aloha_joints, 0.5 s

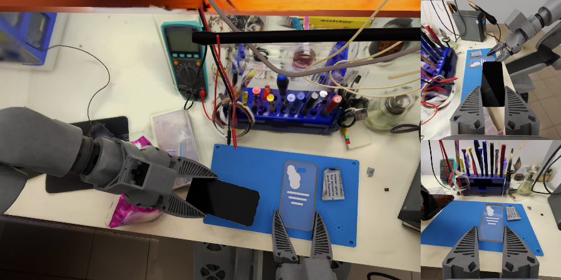R joints -108 -5 -36 -138 23 -59 -52, 423 -12 20, 76 4 -65, 6 -100 0, 75. L joints 28 72 67 -95 -30 4 -76, 449 181 96, -11 -62 -77, -98 17 0, 69. Camera 434 102 660, 22 14 -97, 12 -99 -12
[0.486, 1.249, 1.171, -1.659, -0.517, 0.076, -1.328, 0.57, -1.877, -0.086, -0.636, -2.411, 0.407, -1.022, -0.905, 0.63]

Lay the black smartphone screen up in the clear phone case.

[0.485, 1.248, 1.172, -1.665, -0.514, 0.081, -1.325, 0.24, -1.874, -0.108, -0.609, -2.458, 0.428, -1.077, -0.872, 0.59]
